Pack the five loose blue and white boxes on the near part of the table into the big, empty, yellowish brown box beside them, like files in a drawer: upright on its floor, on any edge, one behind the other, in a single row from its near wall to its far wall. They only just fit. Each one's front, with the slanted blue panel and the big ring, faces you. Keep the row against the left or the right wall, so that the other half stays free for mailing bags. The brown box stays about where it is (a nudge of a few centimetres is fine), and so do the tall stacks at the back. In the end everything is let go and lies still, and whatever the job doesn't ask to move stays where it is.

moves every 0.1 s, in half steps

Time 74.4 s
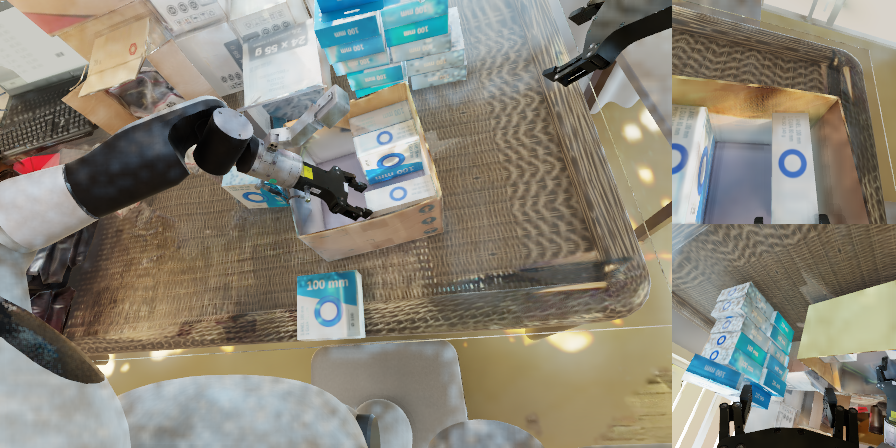C563 R542604340455577546451522415069e575575233 L470650318562578494517478404053e363577285

L490474503
L498470502
L500466500
L500466498
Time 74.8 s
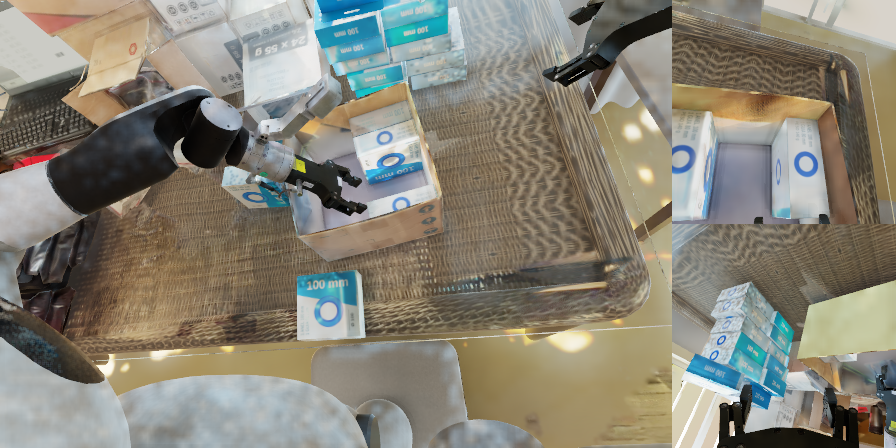C563 R542604340455577546451522415069e575575233 L469645318562578494518478404053e362574284

L500466500
L500466500
L500466500
L500474500
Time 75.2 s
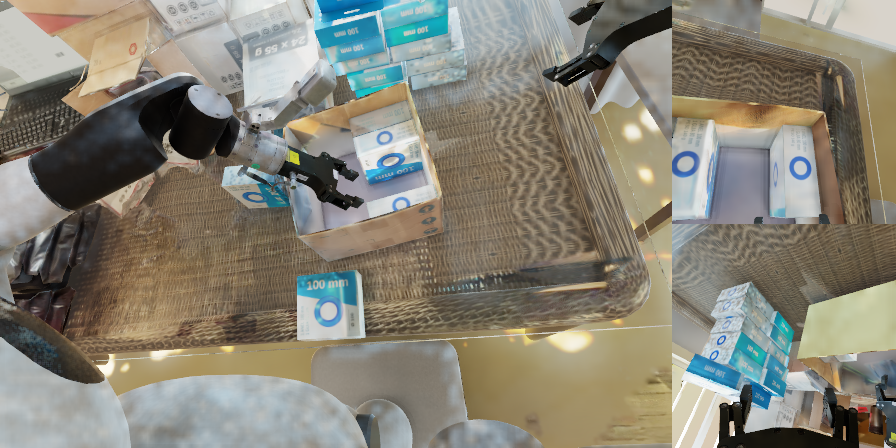C563 R542604340455577546451522415069e575575233 L469639318562578494518478404053e362571283

L500474500500500498516
L500470498500500498516
L500466498500500500511
L500474500
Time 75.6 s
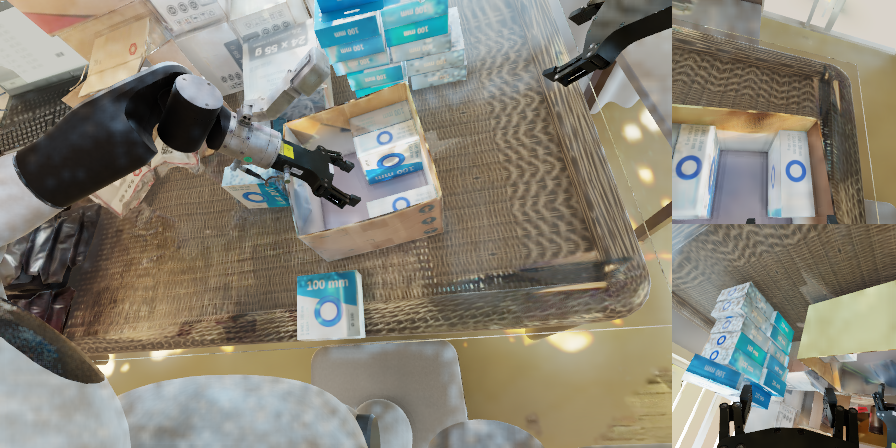C563 R542604340455577546451522415069e575575233 L469633318563578494518478404068e361569283

L502486500
L502496500
hold
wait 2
L502498496504504500500e500498500
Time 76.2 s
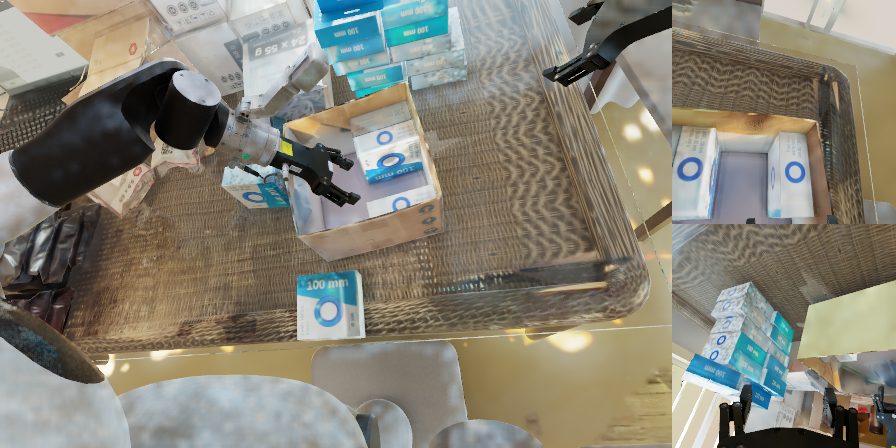C563 R542604340455577546451522415069e575575233 L469633318562578494517479404068e361568283

L505500486510512503500e502494500
L511500471520526506500e506488501
L514502457529538509500e508482501
L513502447535546509500e508478499
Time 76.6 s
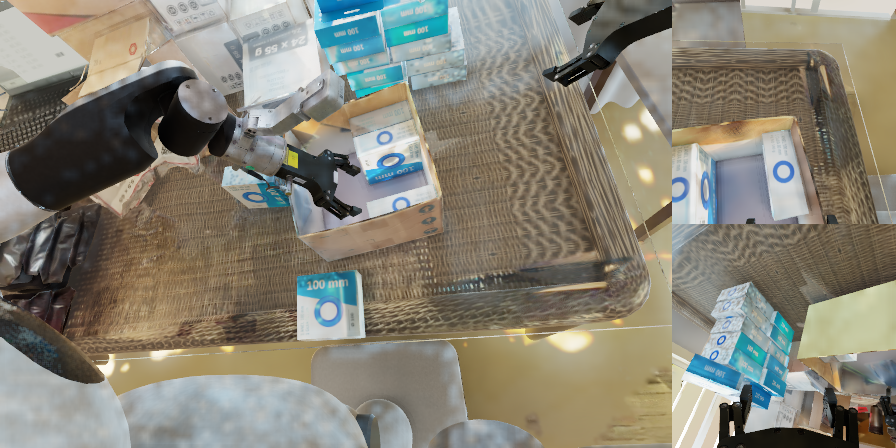C563 R542604340455577546451522415069e575575233 L471633313558581495498496400068e363566283

L509506439539554511500e510474499
L503508436541558514500e512472497
L497510436541560516500e512472497
L493512441541558518500e512474497
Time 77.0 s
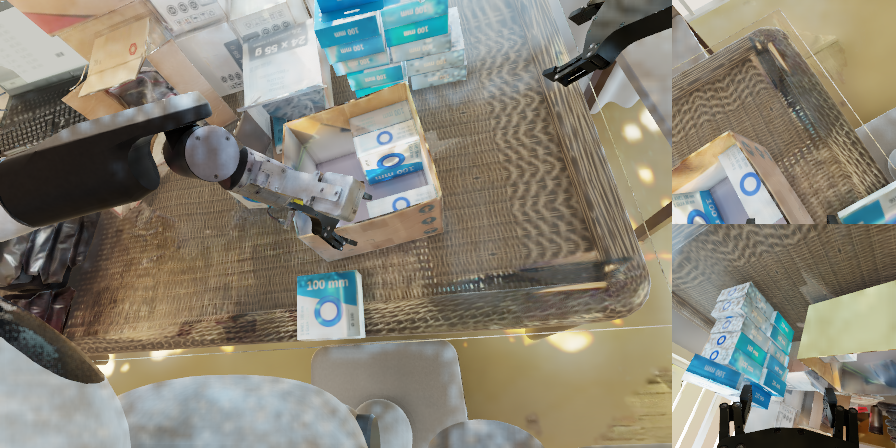C563 R542604340455577546451522415069e575575233 L471635301548588499457522412068e365561282

L488512449537552517500e512478497
L488510457531546515500e510480497
L488508471523534512500e508484497
L492506481513520509500e506490499
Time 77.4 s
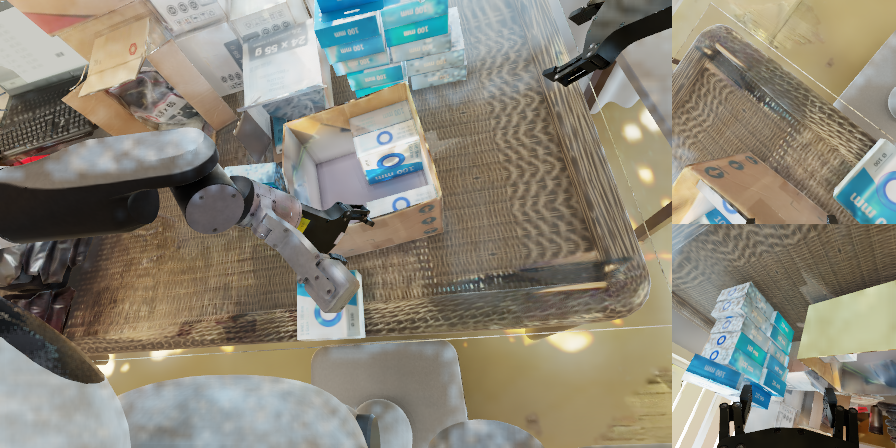C563 R542604340455577546451522415069e575575233 L469636294540592505432533434068e366558282

L495502492504508504500e502496500
hold
hold
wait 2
L496508500504504502500e502500500
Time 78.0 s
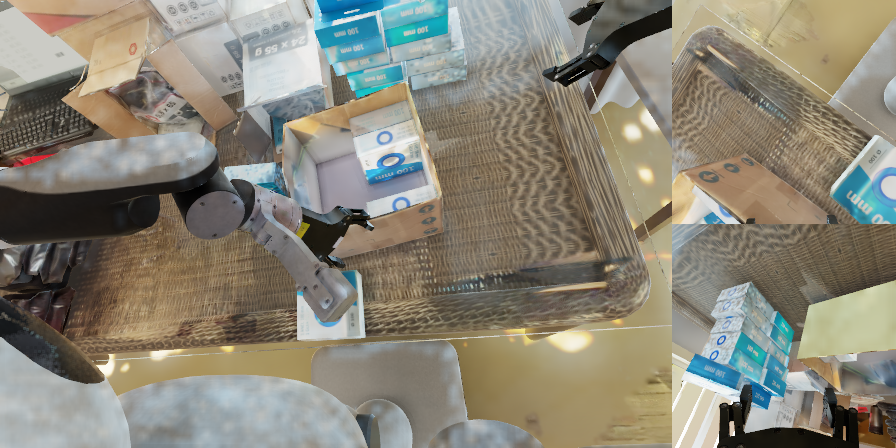C563 R542604340455577546451522415069e575575233 L468637293539592505430533436068e367557282

L484530499509514511500e512498503
L469558491516526523500e524496506
L453576490521538532500e535496509
L441584491525546538500e541496510
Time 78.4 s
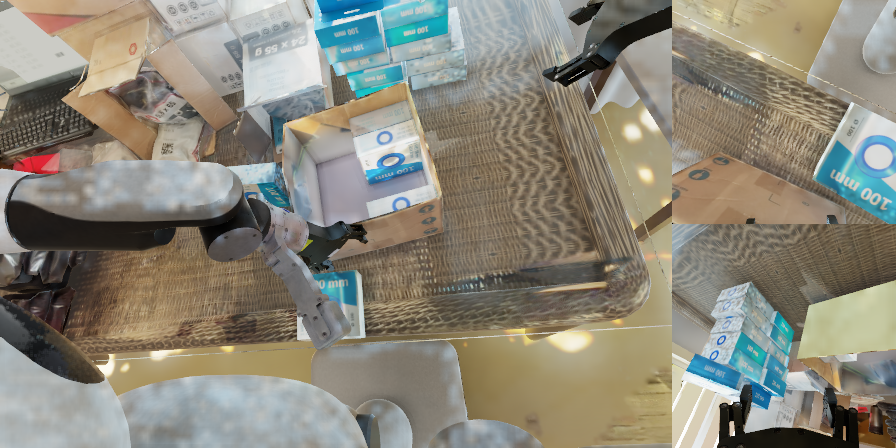C563 R542604340455577546451522415069e575575233 L461648293524596511414527457068e372556283

L432582498526548542500e543496510
L434572502524546542500e545496508
L439558507521542538500e540496505
L451540508518534530500e532496505
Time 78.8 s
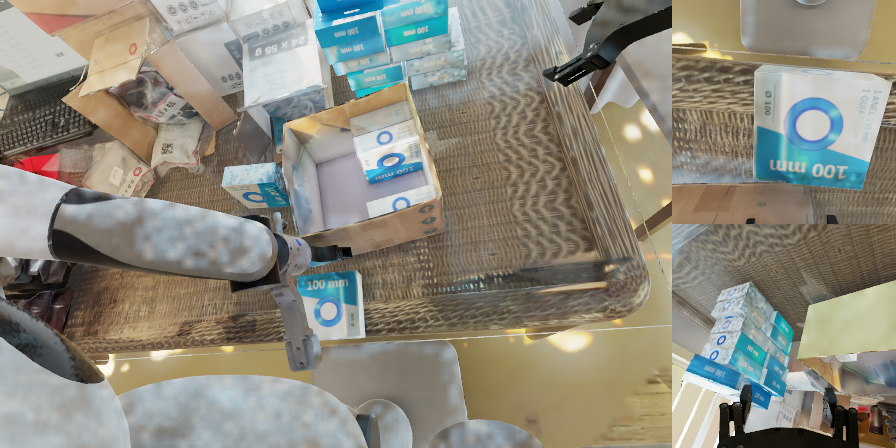C563 R542604340455577546451522415069e575575233 L449661295503597525401506489068e379556285

L468524503510522519500e520498502
L486510499503510508500e508498501
L496504498
hold
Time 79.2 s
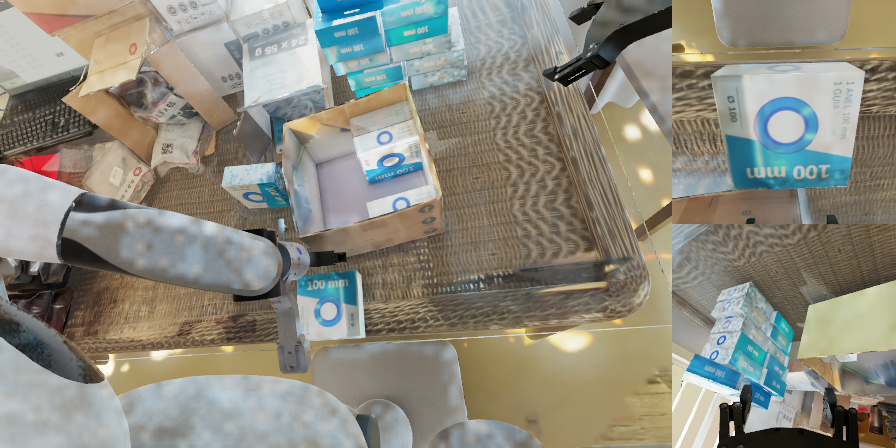C563 R542604340455577546451522415069e575575233 L446663295499596527400500496068e381556285

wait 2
L500512502
L499524506502500500500
L499530508
L498522504
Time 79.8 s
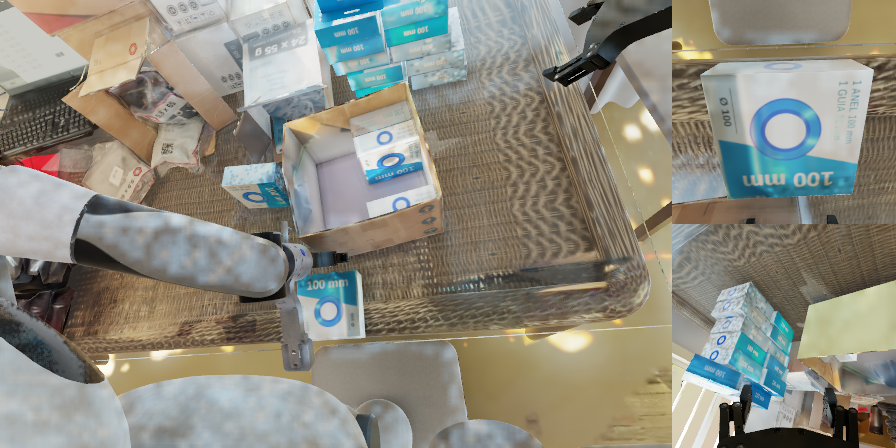C563 R542604340455577546451522415069e575575233 L446667296499596528400500496068e383558286

L500522502
L500528500
L500534498
L500532498
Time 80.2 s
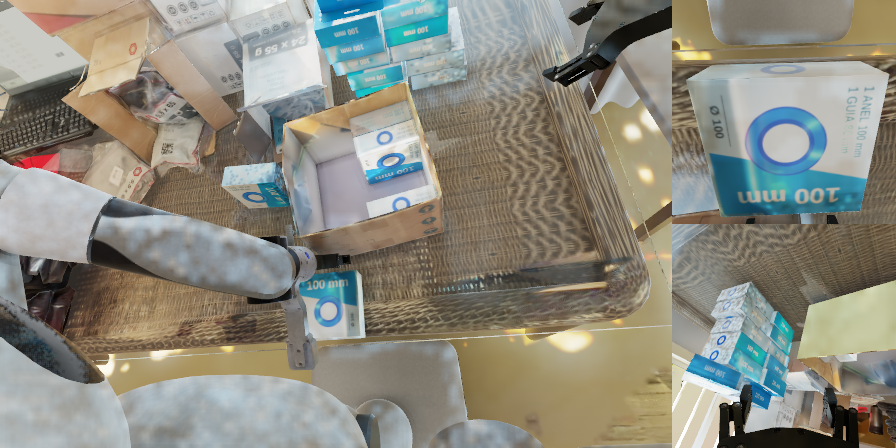C563 R542604340455577546451522415069e575575233 L446672297499596529400500496068e384561287

L500532498
L500528498e499536508
L501522490e495534508
L502518482
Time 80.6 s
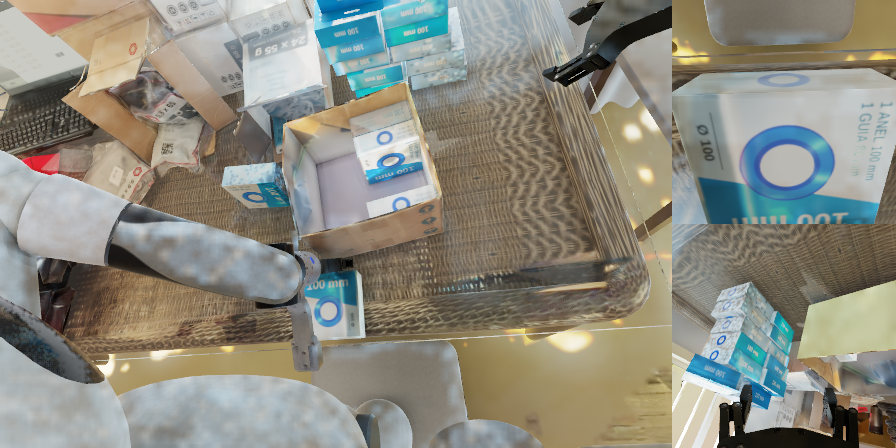C563 R542604340455577546451522415069e575575233 L446677296499596529400500496068e384566288

L494510477500494500500
L486506475500492500500
L482504472498492500500
L480502472498490500500
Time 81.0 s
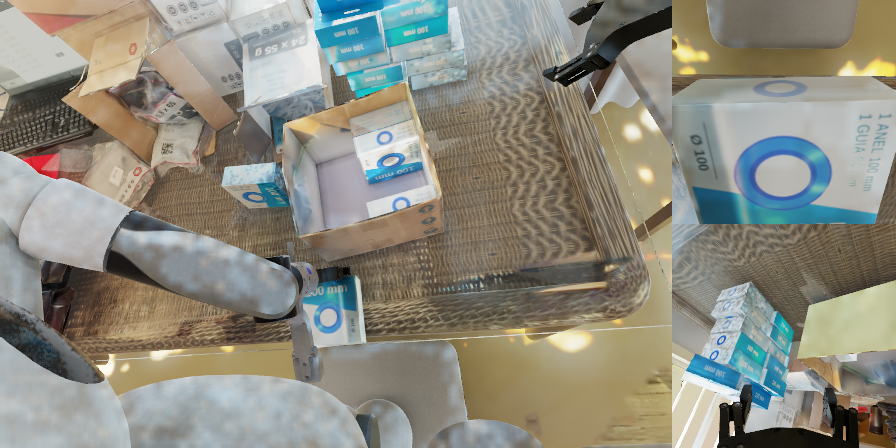C563 R542604340455577546451522415069e575575233 L443677292498596529400500491068e384567289

L480502474498488500500
L480502472498490502500
L482502472498490502500
L484502471500490500500
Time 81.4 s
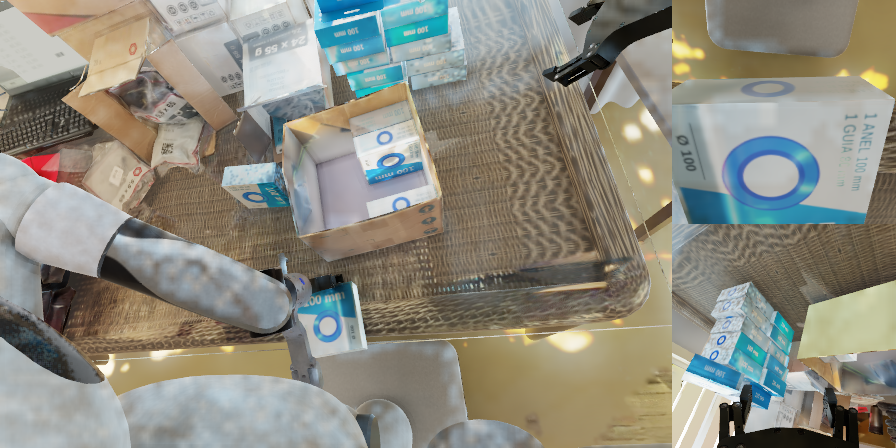C563 R542604340455577546451522415069e575575233 L440677287495596529401500483068e383568289

L484502471500490500500
L482502470498490500500
L487494489498494500500
L491486507
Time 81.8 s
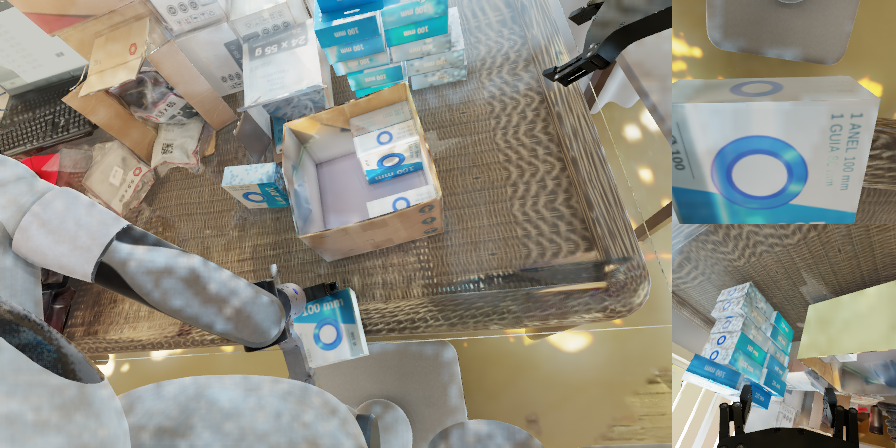C563 R542604340455577546451522415069e575575233 L437677284494596528402500479068e382568289

L497484516
L499480510
L500474504
L500468504
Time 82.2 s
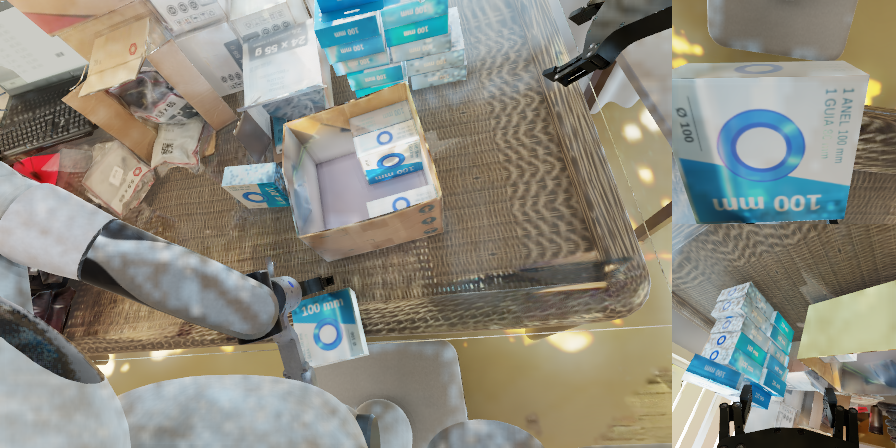C563 R542604340455577546451522415069e575575233 L437673286494596528402500479068e380565288

L500468504
L500468504e497462490
L500470502e501460488
L499468506
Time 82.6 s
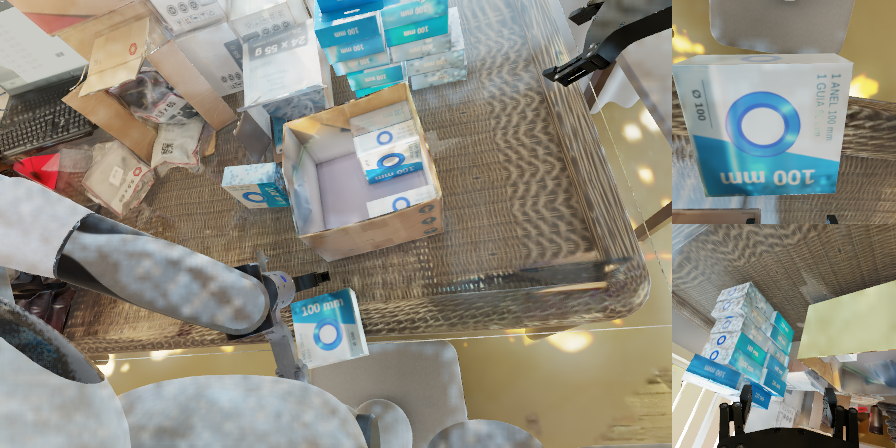C563 R542604340455577546451522415069e575575233 L437667286494596528402500478068e379559286

L502474504
L500486502
hold
hold
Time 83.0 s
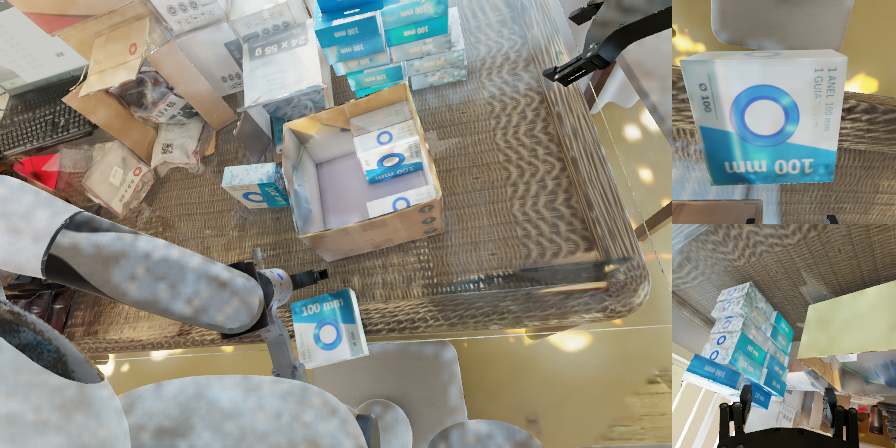C563 R542604340455577546451522415069e575575233 L437664286494596528402500479068e377557285

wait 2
L494496501496498500500e488500497
L478488504490490499500e461500491
L457474506482480498500e427500480
L443462507474474496500e400502467
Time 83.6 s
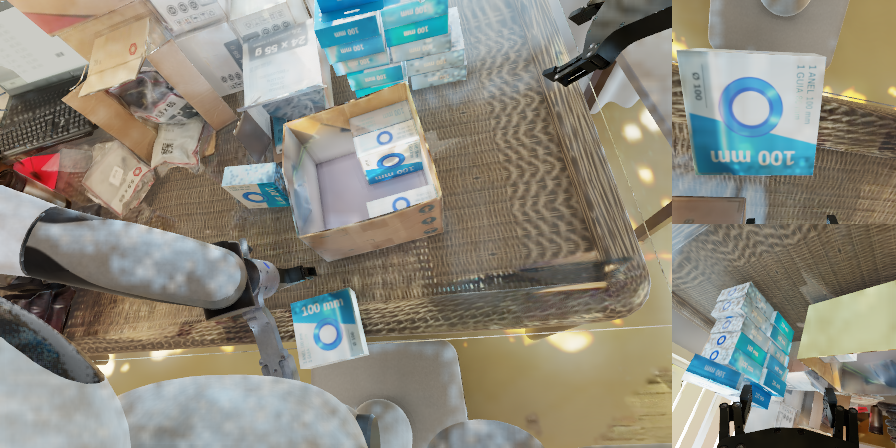C563 R542604340455577546451522415069e575575233 L430661286492598517404497471068e368557282

L437450507471472489500e384506452
L435442505471472485500e379512437
L440440501475474484500e388516430
L450446500479480482500e406518430
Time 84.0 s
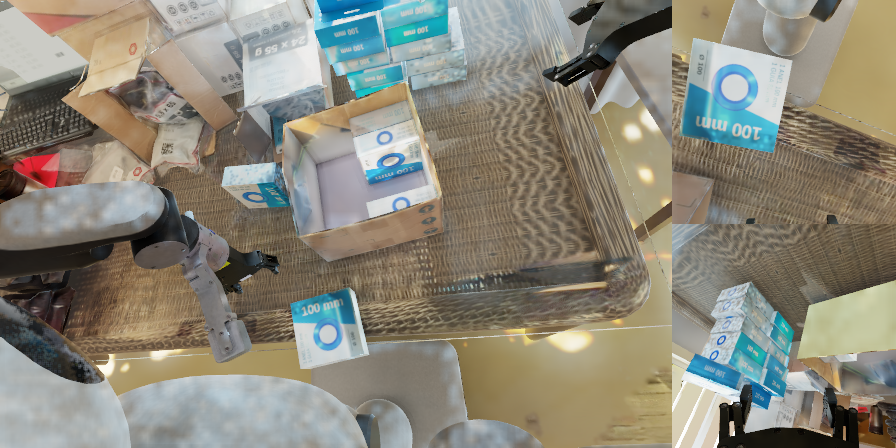C563 R542604340455577546451522415069e575575233 L418650285500600496411498455068e346559271

L460456499483486483500e427518440
L474472500491490487500e455512458
L490488503499494494500e481506482
L498496502
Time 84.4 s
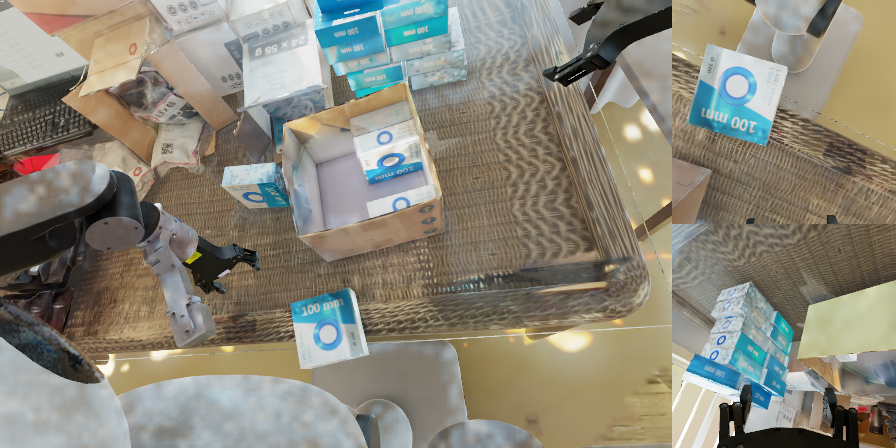C563 R542604340455577546451522415069e575575233 L414645285507599491413502450068e337561263

hold
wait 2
L502502498e502502502
L507504493496500498500e502508504
L515506485492500495500e499518506
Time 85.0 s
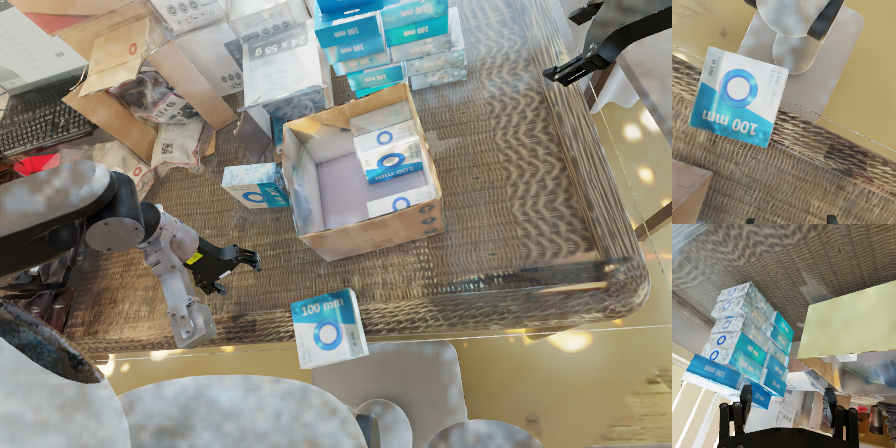C563 R542604340455577546451522415069e575575233 L415645284508599489413502450068e337563263

L522508478489500491500e497526508
L528510472485498487500e496536506
L535510467481498484500e494544505
L539510461479496482500e494552505
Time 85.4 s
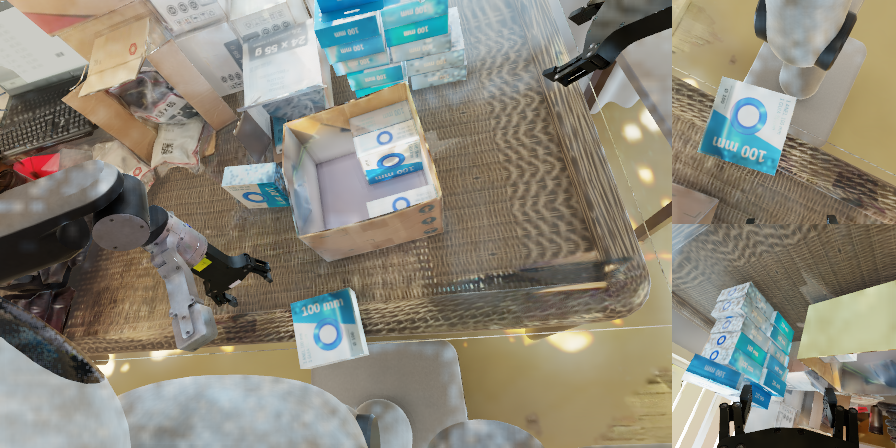C563 R542604340455577546451522415069e575575233 L421647278517596479414504449068e336570264

L542508457476494480500e492558501
L542506455474494478500e490564495
L542502455472492476500e489568491
L542498453470490475500e489570485
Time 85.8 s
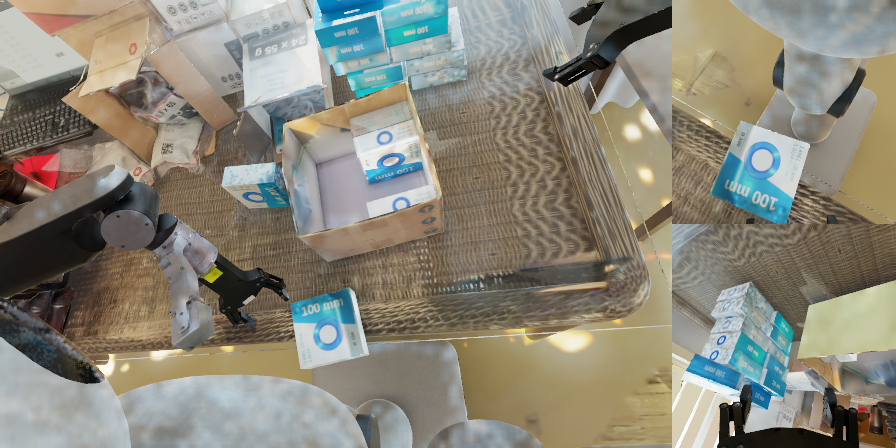C563 R542604340455577546451522415069e575575233 L429647269533587464418508444068e334582263

L540496457468488475500e490572479
L538494459468486473500e488574473
L531492463466484475500e487574463
L525488468464482475500e488570457
